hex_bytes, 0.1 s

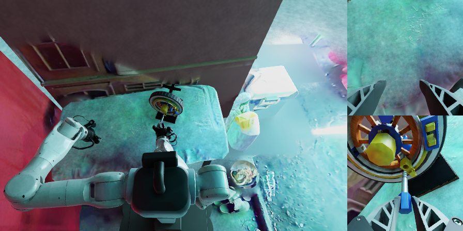R -80 1213 640, -8 36 93, 69 69 -21, 19. L -441 1107 495, 20 94 27, 80 0 -60, 51. Camera 1320, 0 86 50, 100 0 0

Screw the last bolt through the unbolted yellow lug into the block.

80B7FF81281C7F1818F188008008008008008005F3
